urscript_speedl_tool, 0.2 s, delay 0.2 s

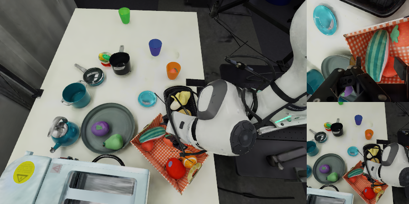R 50 611 186, -38 87 31, 35 45 -82, 57. Camera 746, 0 89 45, 100 0 0

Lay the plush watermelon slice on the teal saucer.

speedl(in_tool([-0.007, 0.009, 0.018, 0.02, -0.04, 0.03]), a=5)
rq_move(87)
